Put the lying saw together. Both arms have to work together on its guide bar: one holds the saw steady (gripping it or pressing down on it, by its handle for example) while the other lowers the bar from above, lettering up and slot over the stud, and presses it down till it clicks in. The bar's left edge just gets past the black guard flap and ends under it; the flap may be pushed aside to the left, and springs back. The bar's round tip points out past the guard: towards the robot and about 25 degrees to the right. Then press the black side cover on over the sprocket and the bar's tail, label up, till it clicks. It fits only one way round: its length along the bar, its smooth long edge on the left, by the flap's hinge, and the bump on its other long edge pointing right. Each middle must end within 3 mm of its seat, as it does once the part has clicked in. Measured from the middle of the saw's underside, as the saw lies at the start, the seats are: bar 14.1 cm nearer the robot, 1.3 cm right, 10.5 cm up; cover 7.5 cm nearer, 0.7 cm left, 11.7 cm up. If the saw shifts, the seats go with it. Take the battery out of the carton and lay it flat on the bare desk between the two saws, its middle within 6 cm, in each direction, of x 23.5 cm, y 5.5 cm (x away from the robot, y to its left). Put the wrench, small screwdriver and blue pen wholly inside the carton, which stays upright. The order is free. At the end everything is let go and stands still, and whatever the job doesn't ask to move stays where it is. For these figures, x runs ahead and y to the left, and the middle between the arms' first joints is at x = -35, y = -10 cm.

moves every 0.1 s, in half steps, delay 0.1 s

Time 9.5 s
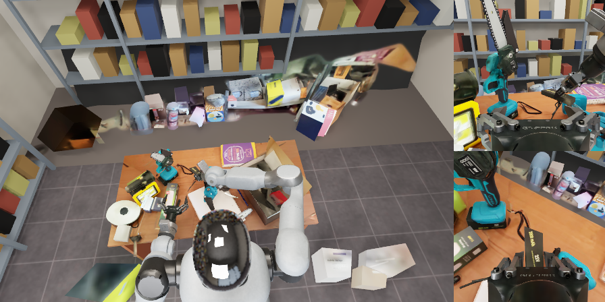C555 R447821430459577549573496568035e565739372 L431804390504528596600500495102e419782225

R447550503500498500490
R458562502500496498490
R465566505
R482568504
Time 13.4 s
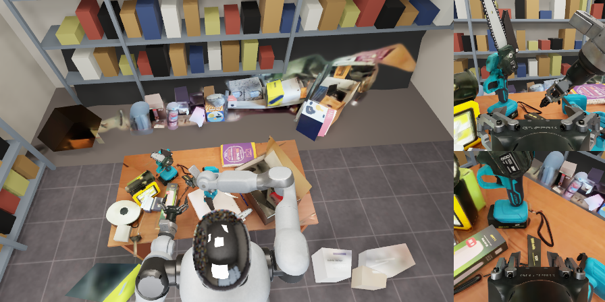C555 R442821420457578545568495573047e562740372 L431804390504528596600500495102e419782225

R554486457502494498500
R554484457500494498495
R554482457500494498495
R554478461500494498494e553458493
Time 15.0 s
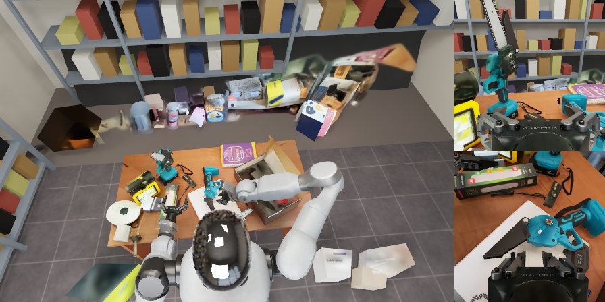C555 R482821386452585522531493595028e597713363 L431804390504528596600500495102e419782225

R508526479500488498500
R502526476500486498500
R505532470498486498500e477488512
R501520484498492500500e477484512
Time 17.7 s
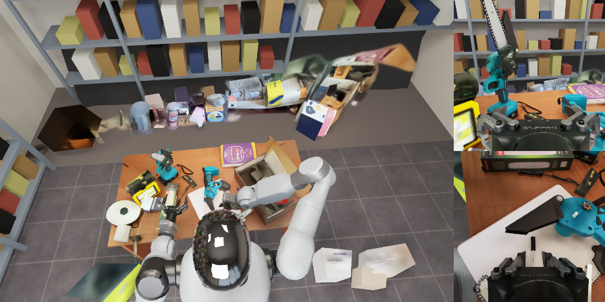C555 R482834377451586513516494598028e588712367 L431804390504528596600500495102e419782225

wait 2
R492516503500500500493
R482532504500502500493
R480540502500502498495
R480538500
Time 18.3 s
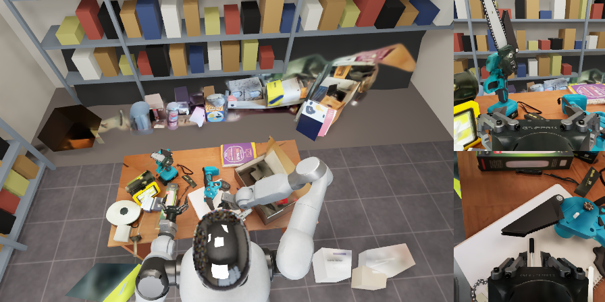C555 R479838378452586514517494598022e586715369 L431804390504528596600500495102e419782225

R484530503
R488524503
R494512501500502500478
R498506500500500500478e504512498
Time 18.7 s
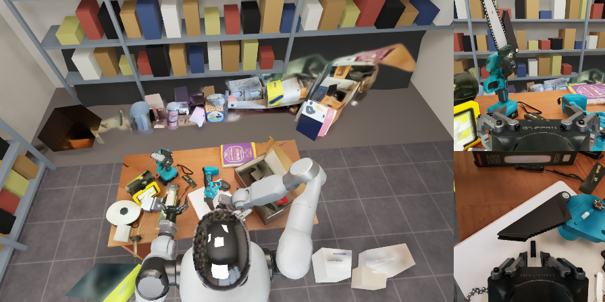C555 R476842379452586515518493598011e583719370 L431804390504528596600500495102e419782225

R500506496498500500487
R502504498498500500492
R508492495500500500492
R515478493500500500492
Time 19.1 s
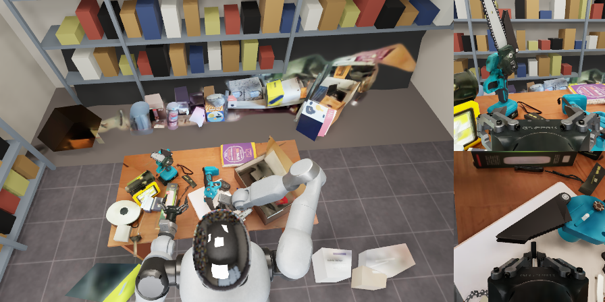C555 R477841379451586514518494598009e585718369 L431804390504528596600500495102e419782225

R523462490
R527454488
R517470489
R505490492
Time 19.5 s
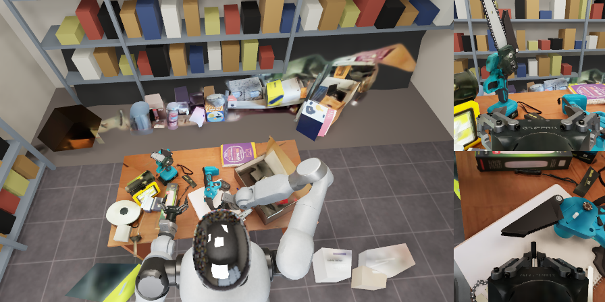C555 R481835378451586515518493598009e588715368 L431804390504528596600500495102e419782225

R501500492
R501502494
R501502494
R502502496
R502500496
R502502496
R500502496
R500502496
R500500496
R500500496
R502502496
R500502496
R500502496
R500500496
R500500496
R500502496
R500502496
R500502496
R500500496
R500500496
R500500496
R500500496
R500500496
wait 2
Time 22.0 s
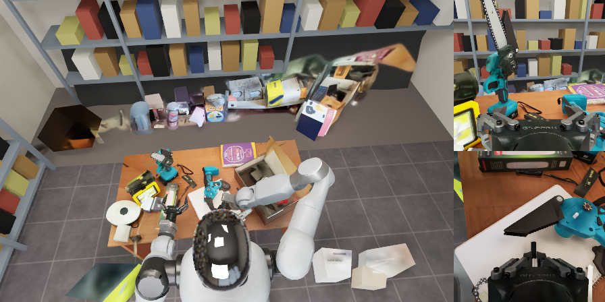C555 R481835377451586514518494598009e590713366 L431804390504528596600500495102e419782225

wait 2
R517488516
R533474531500502500492
R557450555502506500492
R569436562502506500492
R576426569502506498492
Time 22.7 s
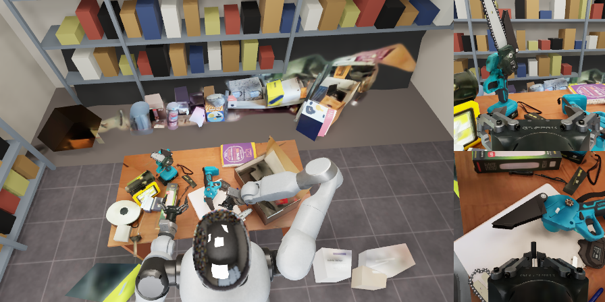C555 R492825386452586515520495598009e598705360 L431804390504528596600500495102e419782225

R576426571502506498492
R570430570502508500492
R568438568502508500492
R561454562502508500492
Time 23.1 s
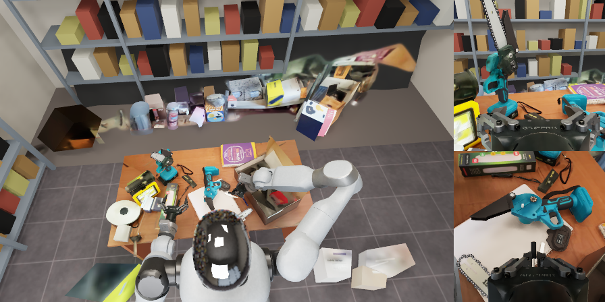C555 R504813397452586516523495597009e606697353 L431804390504528596600500495102e419782225

R557466559502508498492
R557484555502508498492
R557492557502508500492
R559504555502508500492
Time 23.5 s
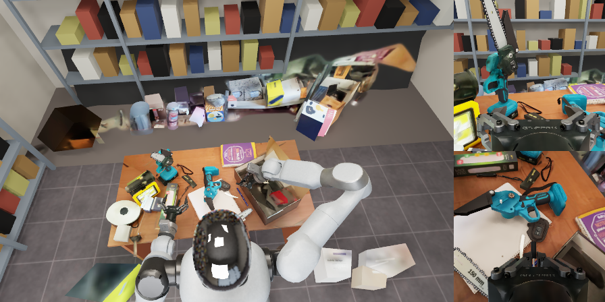C555 R514809407453586518528495596009e610694348 L431804390504528596600500495102e419782225

R559508557502508498492
R560514553500508498492
R560520553500506500492
R560524551500506500492
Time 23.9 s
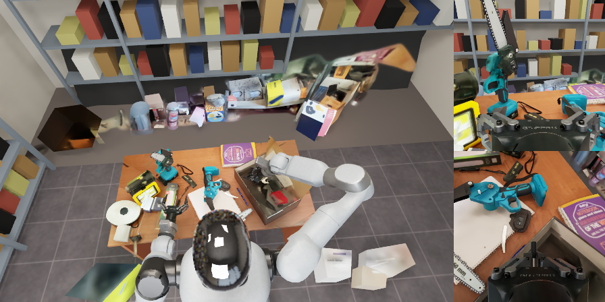C555 R524811417454586521531494595009e612696347 L431804390504528596600500495102e419782225

R562526552500506498492
R558530549502506498492
R558534549e503532506
R549546538500504500492e501538510
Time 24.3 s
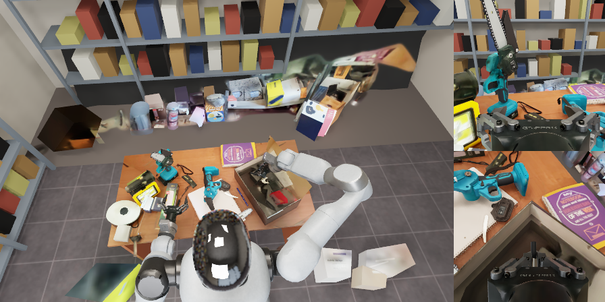C555 R535816426455587522534494594009e612700349 L431804390504528596600500495102e419782225

R543550536500506500492
R526548518
R509538509
R502522502500500500514
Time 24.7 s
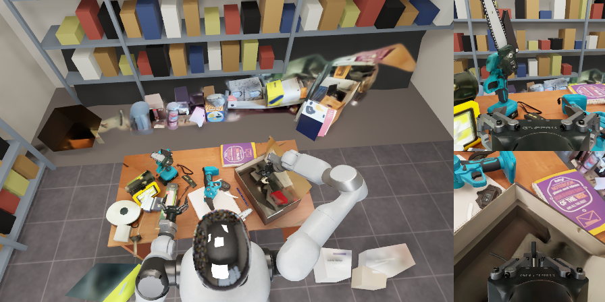C555 R540825430456587523536494593009e611705351 L431804390504528596600500495102e419782225

R502510502500500500513
R502502504500500500510
hold
R504484500
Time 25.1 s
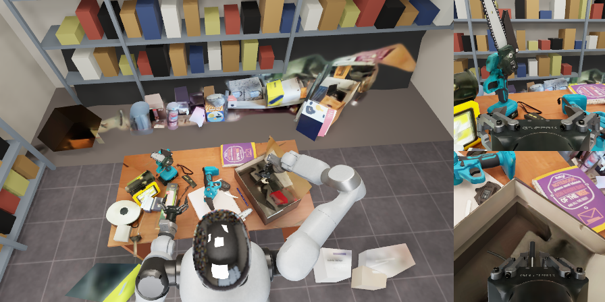C555 R541826430456587523537494593020e611705351 L431804390504528596600500495102e419782225

R508468497
R514446495
R515436493e531482463
R510458497e522494474
